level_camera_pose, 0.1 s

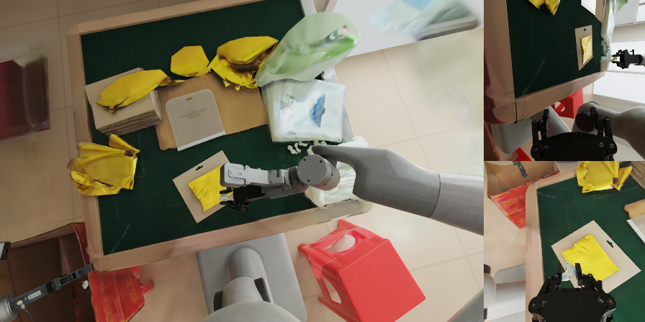R -46 573 12, -77 61 -17, -8 17 98, 22. L -408 589 -173, 75 55 38, 51 -84 19, 70. Camera 703, -1 98 19, 100 1 0
R489643253423561483492517598022 L398647207575555538551416519070

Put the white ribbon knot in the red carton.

R481644249418552478484515598000 L404647210579547539544412517070
